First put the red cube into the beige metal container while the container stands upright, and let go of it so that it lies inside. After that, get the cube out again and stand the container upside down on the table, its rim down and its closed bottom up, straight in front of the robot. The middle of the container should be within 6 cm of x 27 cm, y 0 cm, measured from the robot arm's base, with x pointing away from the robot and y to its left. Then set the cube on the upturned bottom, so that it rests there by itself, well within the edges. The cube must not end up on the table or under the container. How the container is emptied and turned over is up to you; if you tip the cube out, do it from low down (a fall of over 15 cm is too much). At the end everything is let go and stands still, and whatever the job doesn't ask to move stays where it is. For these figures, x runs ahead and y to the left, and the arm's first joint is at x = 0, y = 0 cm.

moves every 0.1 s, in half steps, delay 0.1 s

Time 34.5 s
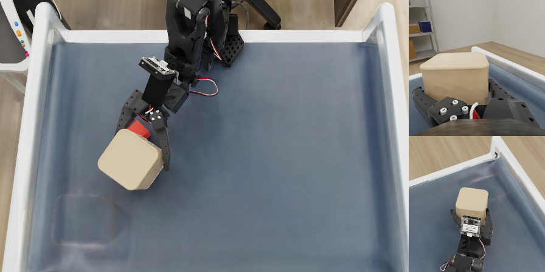C575 R464659283441512420419499559079

R552492459489472504490
R546494463492474503490
R547494466492476503490
R556496461490472502490
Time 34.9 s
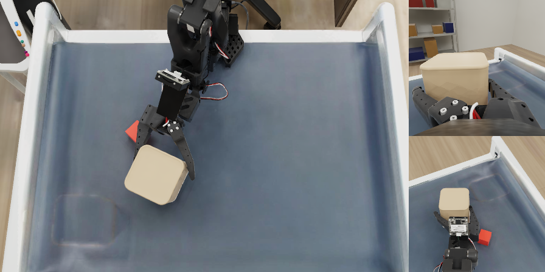C575 R473660276456510411410500544079

R552498466493474501490
R548502470493478501490
R545504471493478501490
R542506472493480501490
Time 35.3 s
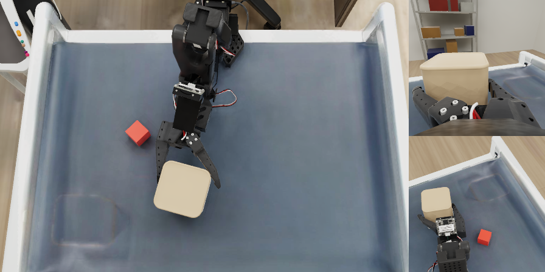C575 R484662269472508404404500528079

R535504480494484499490
R518496488494492499490
R507502494494496499490
R502506494493498501490
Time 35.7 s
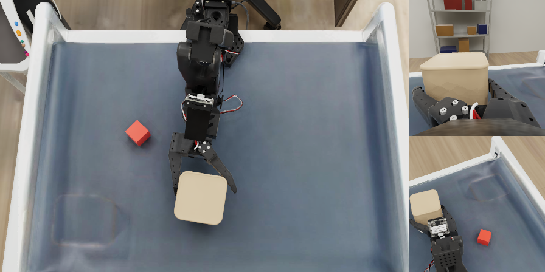C575 R489665266480507402402500520079

R502510496
R503508497
R502504496
R502506496
